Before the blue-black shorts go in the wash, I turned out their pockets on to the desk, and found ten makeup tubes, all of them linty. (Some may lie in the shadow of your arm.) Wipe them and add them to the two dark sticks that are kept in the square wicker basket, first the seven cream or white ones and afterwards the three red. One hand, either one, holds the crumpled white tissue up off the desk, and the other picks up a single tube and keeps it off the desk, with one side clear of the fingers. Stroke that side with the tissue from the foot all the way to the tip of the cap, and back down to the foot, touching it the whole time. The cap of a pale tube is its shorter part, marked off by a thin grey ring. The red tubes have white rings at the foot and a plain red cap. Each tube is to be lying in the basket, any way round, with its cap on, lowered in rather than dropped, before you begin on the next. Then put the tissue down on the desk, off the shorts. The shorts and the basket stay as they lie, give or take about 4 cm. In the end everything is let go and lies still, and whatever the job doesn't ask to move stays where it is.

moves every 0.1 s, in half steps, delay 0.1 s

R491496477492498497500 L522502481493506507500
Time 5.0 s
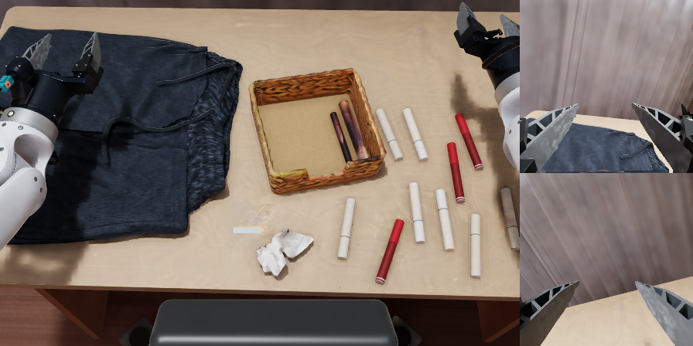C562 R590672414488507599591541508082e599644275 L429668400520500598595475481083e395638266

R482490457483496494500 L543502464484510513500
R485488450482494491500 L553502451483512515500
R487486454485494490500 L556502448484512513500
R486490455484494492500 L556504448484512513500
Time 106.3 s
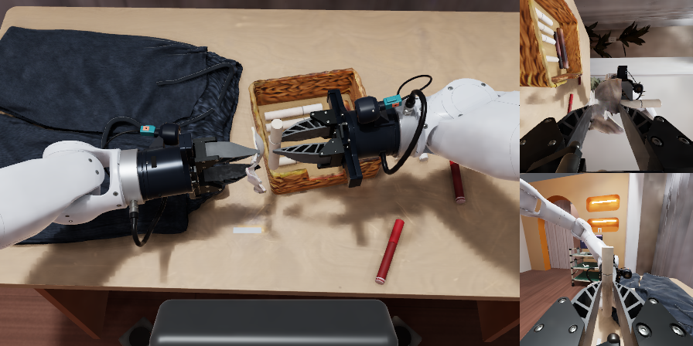C562 R504663345401500487487500599014e593613301 L500675345599503513503400500038e400626287

L504518498500500493490
L504518498501500484490
L505522496500500486490
L504518498502500487490
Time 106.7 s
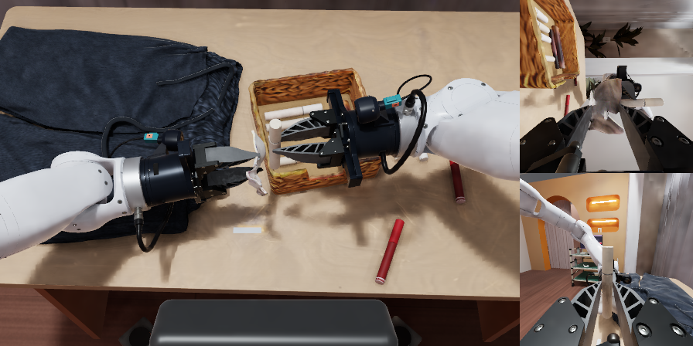C562 R504663345401500487487500599014e593613301 L501677345599495513495400499038e404630289

L504510501503500485490
L502508501500500493490
L502506501
hold
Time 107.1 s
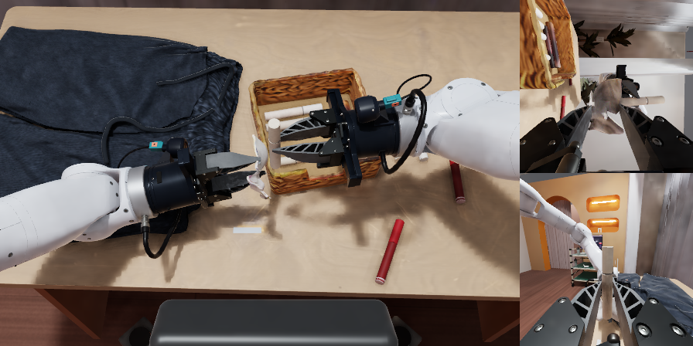C562 R504663345401500487487500599014e593613301 L501678345598487513487401498038e407634290

L502502501
L500500500
hold
hold
hold
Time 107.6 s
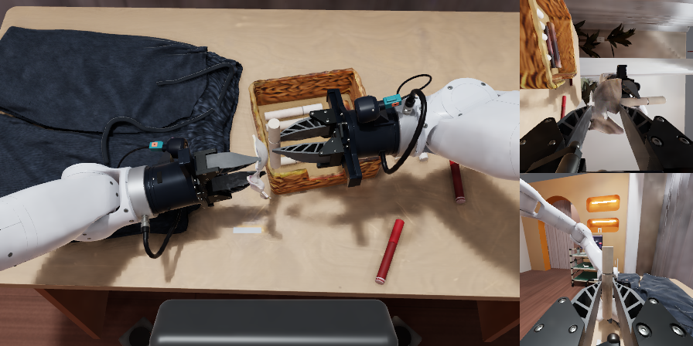C562 R504663345401500487487500599014e593612301 L501678345598488513488401498038e407634290

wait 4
R521502511503500488490 L475500498
R540504523505500477490 L449500493
R545506541506502468490 L434502495
R539514550507504464490 L436504496
R529516555510502463490 L445502497
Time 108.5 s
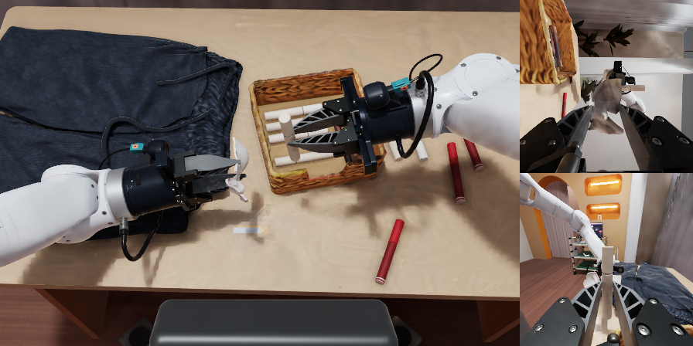C562 R509664348402514487486500599014e594607301 L494677344598487512487401498039e404633288

R522520555510500463490 L452502497
R514522555508502462490 L461502498
R512524555508502462490 L465502499
R509530549507500464490 L478504500
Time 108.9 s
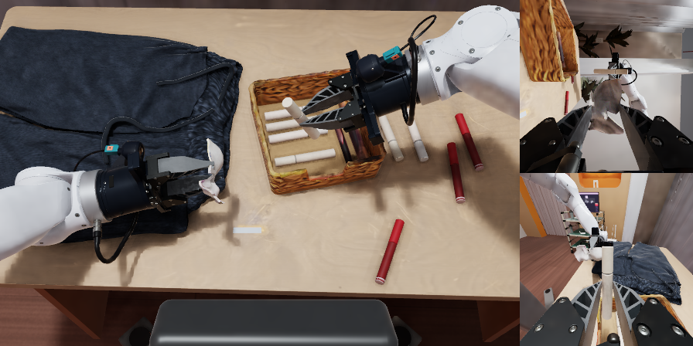C562 R514669359409540489488498599014e590601304 L485677343598487512487401498038e401630285

R508538546507500464490e462492521 L489506502
R506546538508500462490 L494504501
R504546534509502465490 L496504499
R504550524507500464490 L496504499e500510493
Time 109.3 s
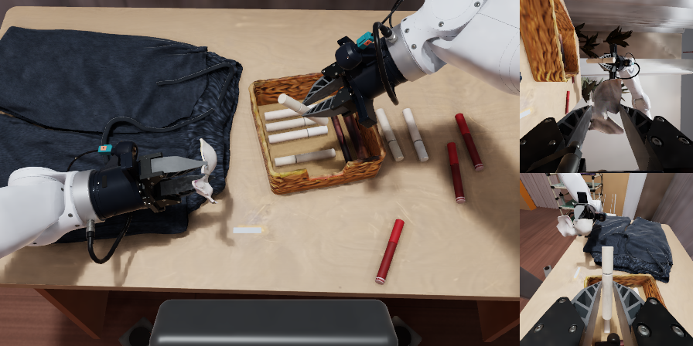C562 R516678369425566493487496599014e581598309 L483677343598487512487401498038e400630285

R505552522507500464490 L496504499e500510493
R502554518508500462490 L495502504
R505556515508500462490
R501554510507498464490
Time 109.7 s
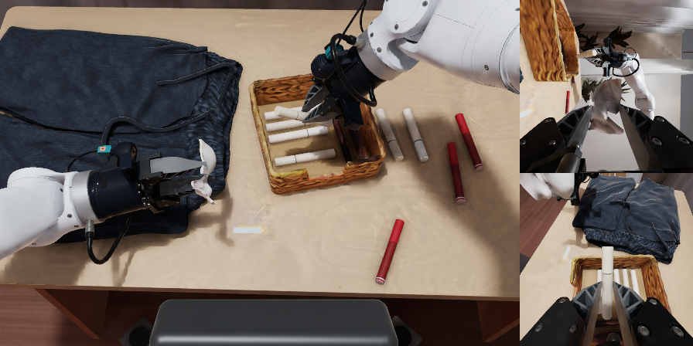C562 R517690373445584498487494599014e572596312 L483677343598487512487401498038e400631284

R500556507505498463490
R502554508505500463490
R501552506507500464490
R501546503507500464490
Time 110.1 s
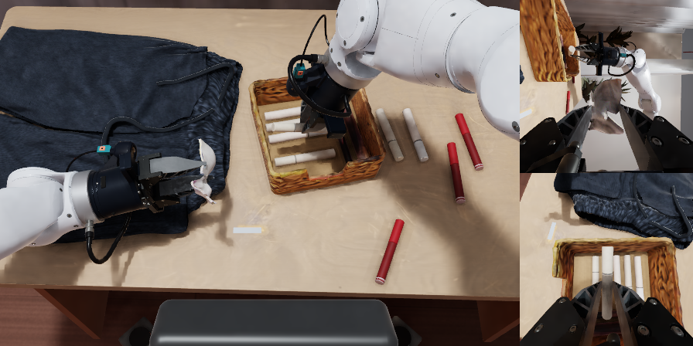C562 R517700375469595502485494599014e561596315 L483677343598487513488401498038e400631284

R500540500507498464490
R500522500504498479490
R500518500502500482490
R508522505505502477490
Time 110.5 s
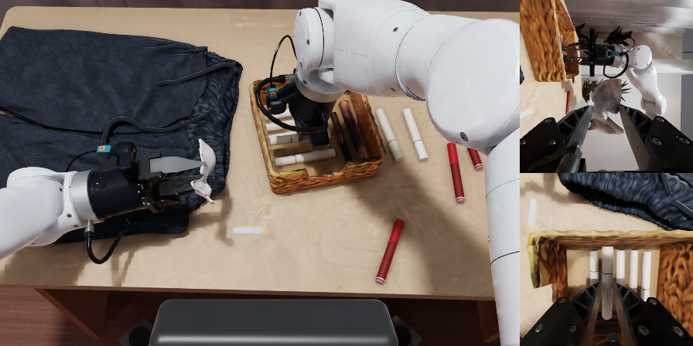C562 R517707375489599505483493598014e552598316 L483677343598487513488401498038e400631284

R499520502504498483490
R500516500500498493490e493520500
R505514503
R503516502
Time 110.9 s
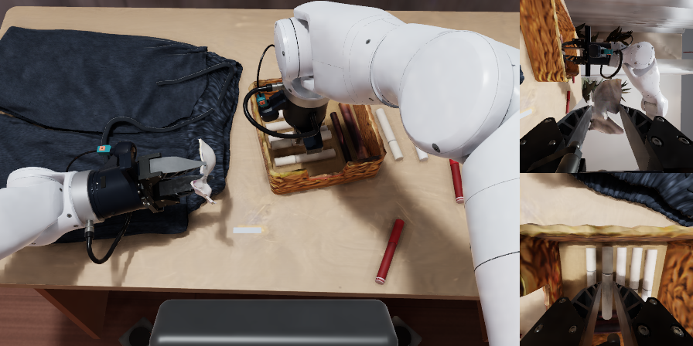C562 R517710375498600507481493598014e547601316 L483677343598487513488401498038e400631284

R506516502
R503516502
R503512502
R504506501
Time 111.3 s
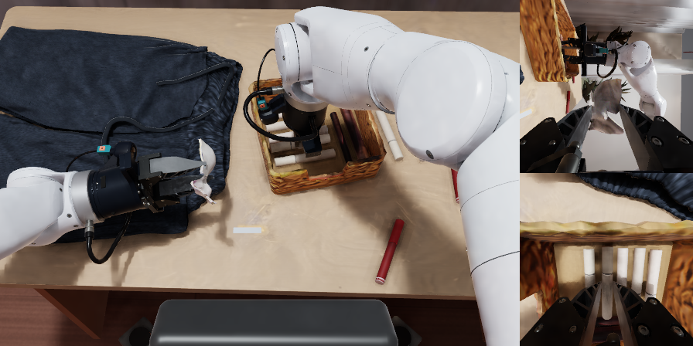C562 R517713376498600506482493598014e547603316 L483677343598487513488401498038e400631284

R504502501
R506502502
R506502502
R504502501
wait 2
R503500502501502498514
R502500501500502500508
hold
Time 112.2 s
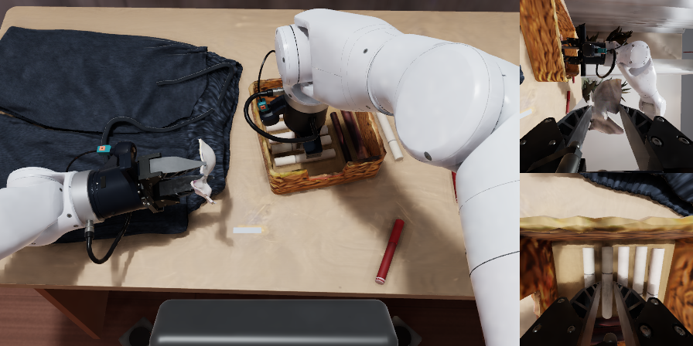C562 R518713376499600507483493598019e547604316 L483677343598487513488401498038e400631284

hold
hold
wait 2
R501478498
R499458497
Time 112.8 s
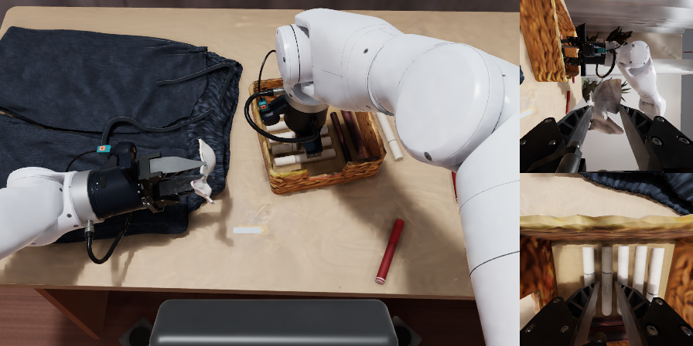C562 R518713376499600507483493598022e547604316 L483677343598487513488401498038e400631284

R502442501503488499506
R500440500504476498506
R509440501502468497500
R516442501502466497500
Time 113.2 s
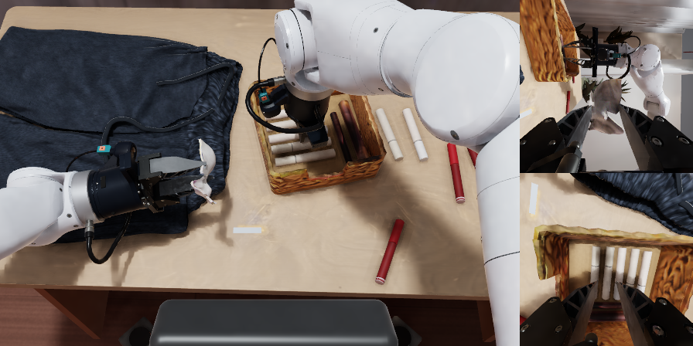C562 R518703375498600507471493596027e550594315 L483677343598487513488401498038e400631284

R530452505502466497500
R540460505502464497500
R552474508503466495500
R554482509502466497500
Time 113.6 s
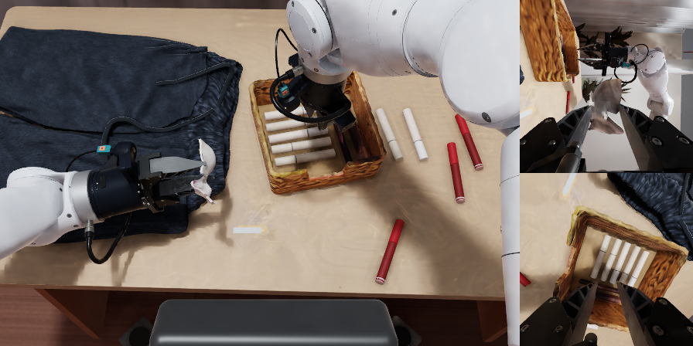C562 R523695375498600507449493586027e552586314 L483677343598487513488401498038e400631284

R557490508502466497500
R558496509502466497500
R557500508501466496500
R557502508502466497500
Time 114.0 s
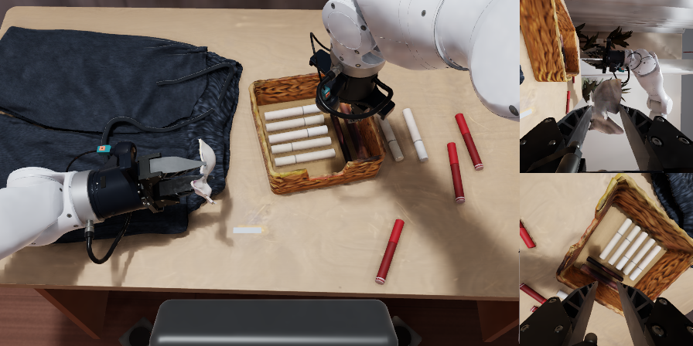C562 R535693377499600508426494567027e558584313 L483677343598487513488401498038e400631284

R556502510502466497500e531502496
R558502507501466496500
R552504508501468498500
R557504508501468498500
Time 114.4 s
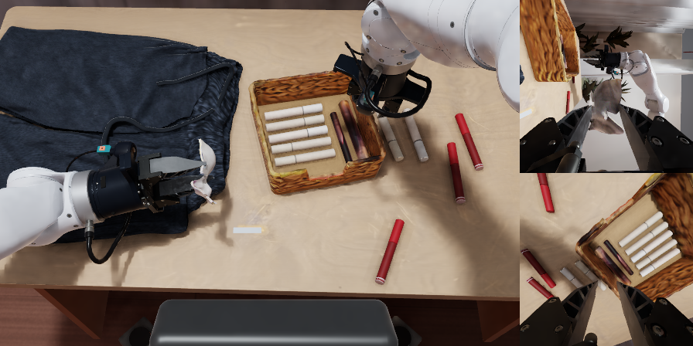C562 R545693378499600509412495547027e562584312 L483677343598487513488401498038e400631284

R557506508501466498500
R557510508502466497500
R556514506501466496500
R552518505499468497500
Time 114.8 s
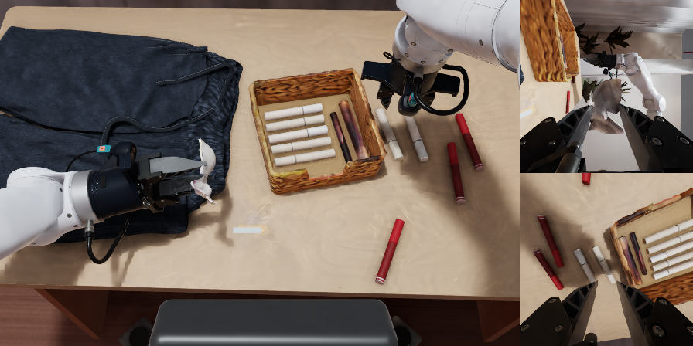C562 R557695381499599510402497519027e567585312 L483677343598487513488401498038e400631284

R531512504500482500500
R526516500501484498500
R527520503501476498500
R525520502499480497500
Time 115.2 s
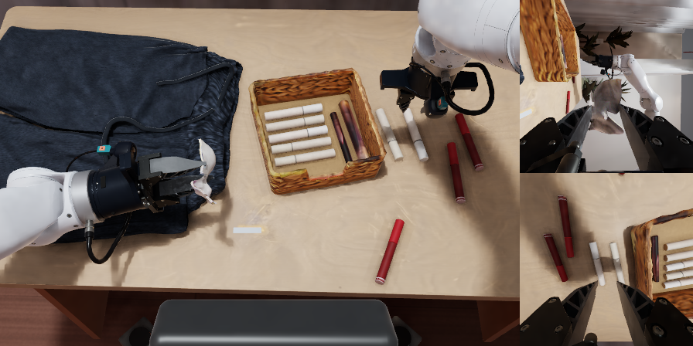C562 R564698382498599510400498500027e569588312 L483677343598487513488401498038e400631284

R517518499499484497500
R510518499500484500500
R509516501500486500500
R509514501501490498500
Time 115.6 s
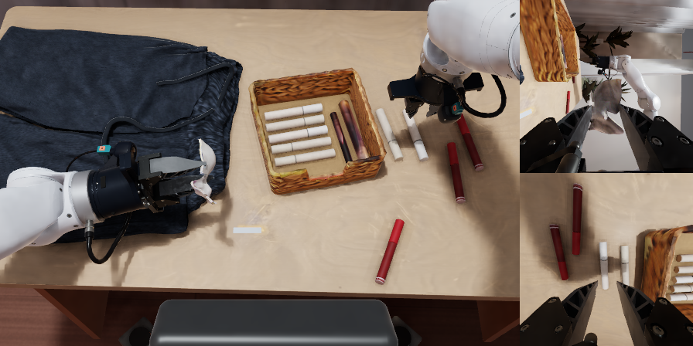C562 R567702382498599510401499487027e570592312 L483677343598487513488401498038e400631284

R504514501
R503514499
R502514501
R500510500e485504505
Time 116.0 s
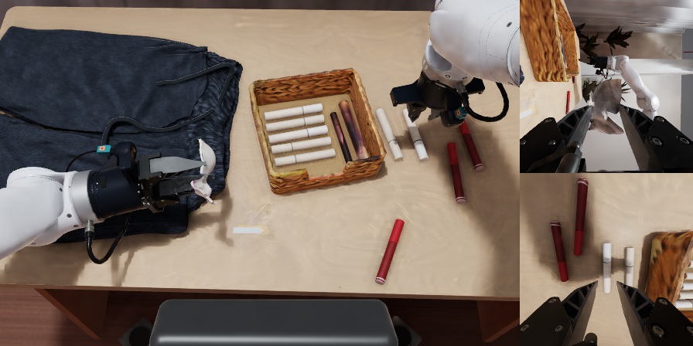C562 R569704382498599510401500484027e570594312 L483677343598487513488401498038e400631284

R497504501e486500503
hold
hold
hold
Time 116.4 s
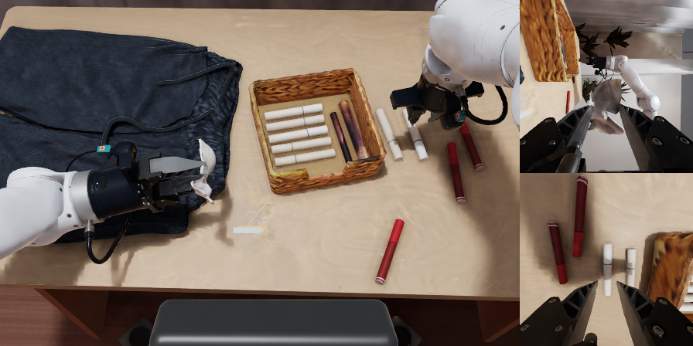C562 R569706382498599510401500485027e569594313 L483677343598487513488401498038e400631284

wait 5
R499516497
R499530494
R500542493
R501544498
R500538500
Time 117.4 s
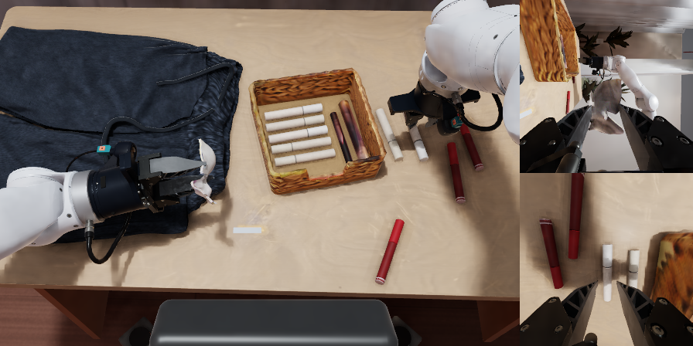C562 R569710382498599511401500484027e568598313 L483677343598487513488401498038e400631284

R498530499
R498518499500500500473
R499508497500500500473
R499504497500502500487
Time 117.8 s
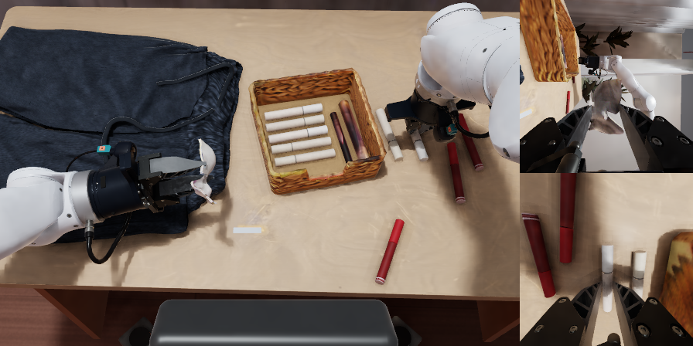C562 R569715382498599511401500484014e567603314 L483677343598487513488401498038e400631284

R499504497500502500487
R499502497500500500487
R499474497498506506490
R498446496497512512490
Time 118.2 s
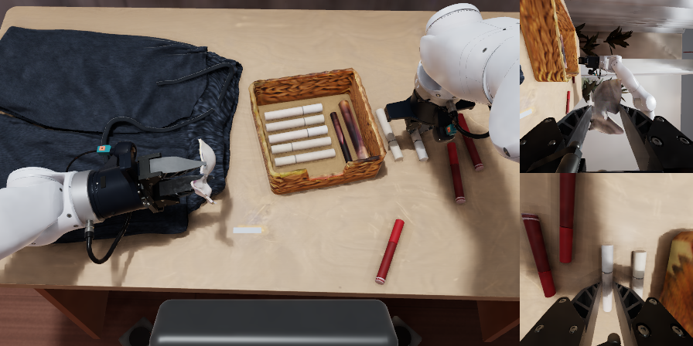C562 R568714382498599510401499485014e568602314 L483677343598487513488401498038e400631284

R491430496496520521490
R478428490495524526490
R488456492496516517490
R480460487495516516490
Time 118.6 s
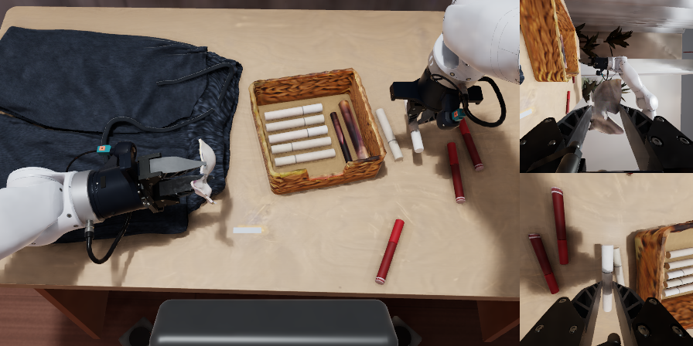C562 R565702380485599508401485498014e572593312 L483677343598487513488401498038e400631284

R463456476492524523490e512458489
R473464487496516517490e504466493
R478468483494514513490
R458464473489520521490
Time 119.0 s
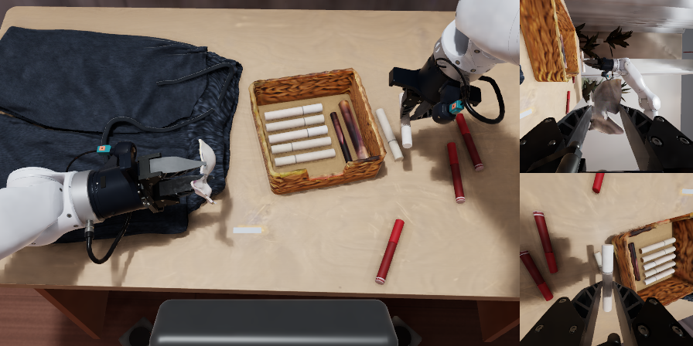C562 R560696377475596507404474510014e574587310 L483677343598487513488401498038e400631284

R472472481492514516490
R470474480492514516490
R455468470487522523490
R468476479490514515490
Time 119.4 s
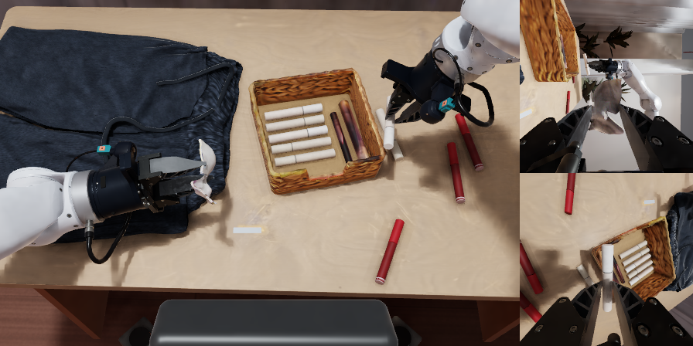C562 R550690372460592504412461526014e576583308 L483677343598487513488401498038e400631284

R469476478488512514490
R453470469486520522490 Le502510494
R468480479490514515490 Le502510494
R471480479488512514490e519494489
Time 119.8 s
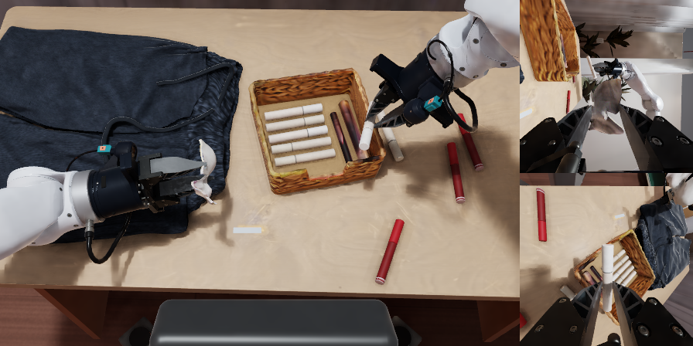C562 R542684367449586502422452540014e578579306 L483677343598488512488401498038e400632283

R453472469482518520490e526494486
R465478477487512516490
R467478478487512516490
R452472471481518521490
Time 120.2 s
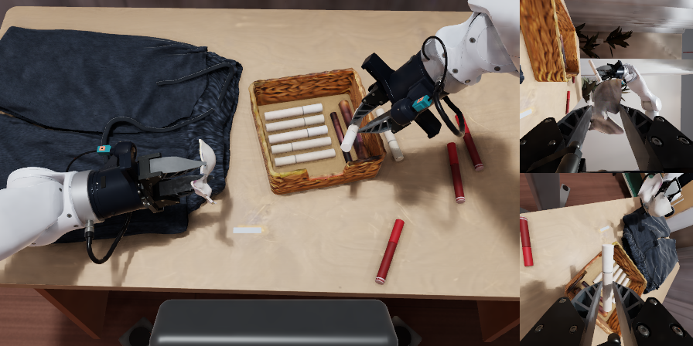C562 R534680363440580500432449552014e581578304 L483677343598487513487401498038e400632283

R466482475487510516490
R468482476486510515490e529510488 L514500500
R454472472479516522490e536514485 L529500503
R449470469475518527490 L539496502
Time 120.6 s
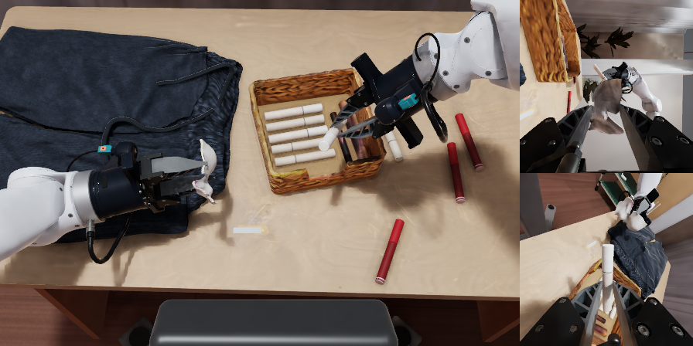C562 R525675358430571498445448565014e583578303 L484677343598488513489401498038e400632283

R456478469472516525490 L542496501
R461480472472514525490 L539496502
R464482474472514525490e534538491 L537496502
R469484478470512524490e538546489 L532496502
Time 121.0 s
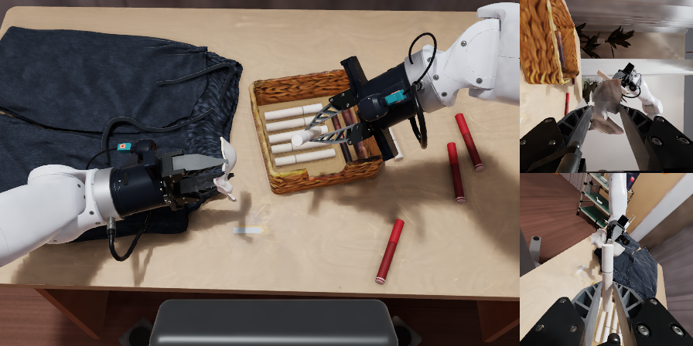C562 R516670352418557495463453580014e587581302 L491677344598488513488401498038e402633285

R472484481469514525490 L531496501
R477490485470512524490 L526496500
R479490484470510524490 L524496499
R489496491482504512490e522538493 L516498501
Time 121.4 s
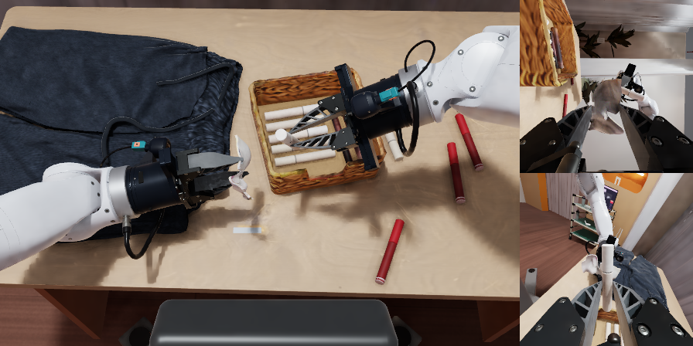C562 R510666349409542492476466591014e591588302 L495677345598488513488401498038e404634286

R491496492482504512490e523544491 L514496500
R489488495475508520490 L513498502
R494498491481504514490 L512498500
R493500493482502512490 L513496499
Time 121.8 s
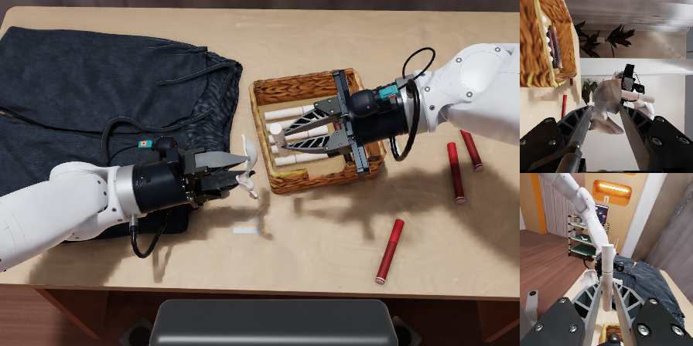C562 R507664347405528490484479596014e594596301 L498677345598488513488401498038e405635287

R492494495477504516490 L514496500
R492498495480502513490e505540496 L514496500
R491498492480500513490e505540496 L514496500
R492494495477502516490 L513498502
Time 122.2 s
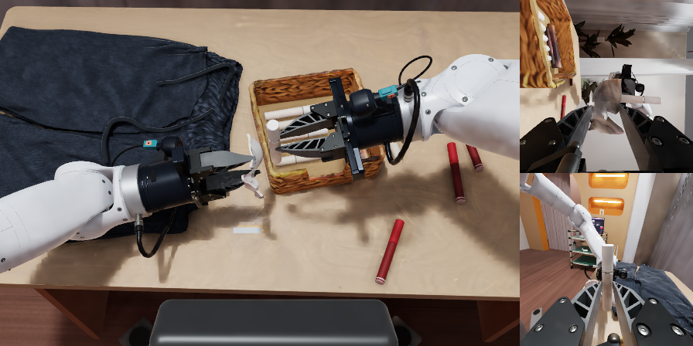C562 R505663346402517488486492599014e594602301 L500677345598488513488401498038e405635287

R496502495485502509490 L510498499
R498504496 L507498500
R498500496 L506496499
R497498498 L506494499
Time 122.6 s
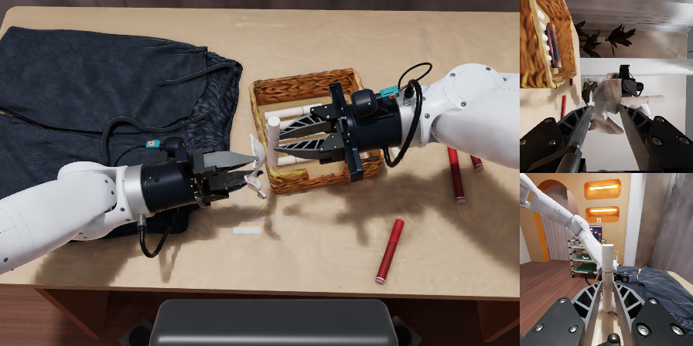C562 R504663345401511488488500599014e594606301 L501678345598488513488401499038e406636287

R497498498 L507494500
R498498496 L506494499
R498500496 L506496499
R498500496 L506496499
R498498496 L506496499
R498498496 L503484499
R498500496 L503474499
R498500496 L500454500
R498498496 L500440500
R498500496 L501424498
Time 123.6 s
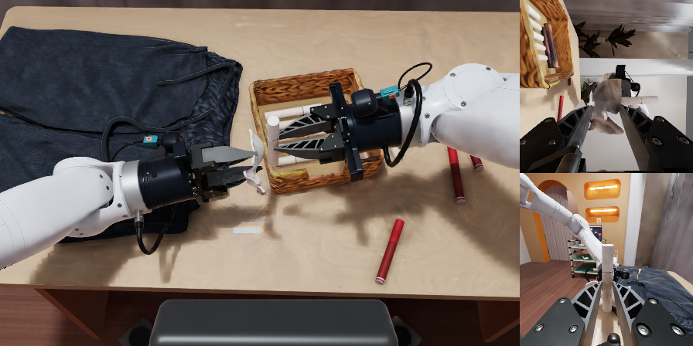C562 R504663345401511488488500599014e594606301 L500673345599489513489401499038e403633286

R498500496 L501416498
R497498498 L503416499
R497498498 L503420499
R498500496 L504428498502502501490
